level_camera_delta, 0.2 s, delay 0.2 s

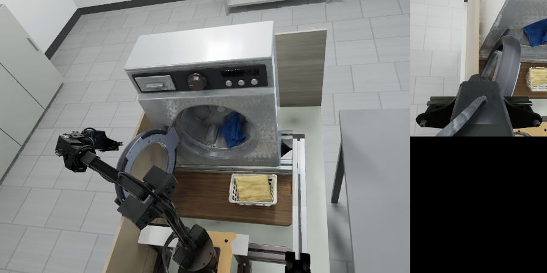R -394 586 486, 23 81 54, 97 -16 -17, 0. Camera 927, -19 77 62, 97 24 0

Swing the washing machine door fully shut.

R530518480499501499500
